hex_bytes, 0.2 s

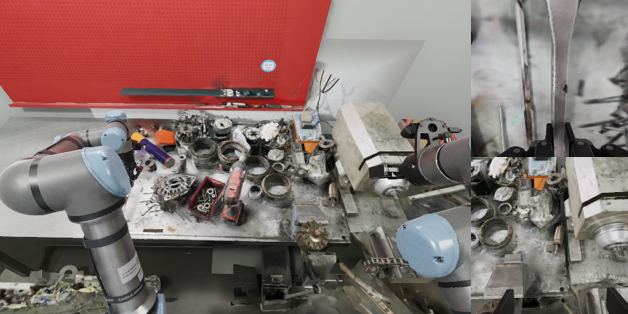R 410 518 406, 3 86 51, 100 -1 -4, 87. L -450 896 648, -1 94 -34, 100 0 -1, 14. Camera 959, 1 74 67, 100 -1 0

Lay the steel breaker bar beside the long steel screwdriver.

8008008008008008000188157FB83F800800800FF7
